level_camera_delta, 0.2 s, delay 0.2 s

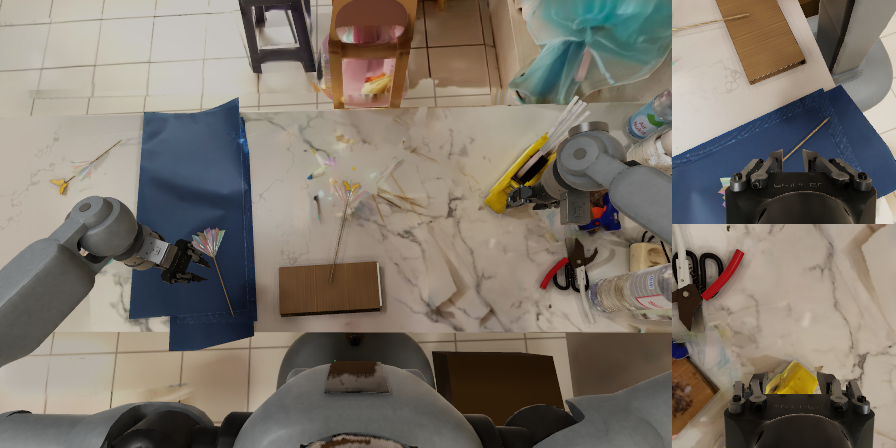R 387 937 279, -1 100 3, -100 -1 5, 59. L -331 936 132, 28 95 -11, -34 -1 -94, 25. Camera 1055, -4 97 25, 100 4 0

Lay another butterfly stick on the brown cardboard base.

R567498509505498498501 L502509496506532510499
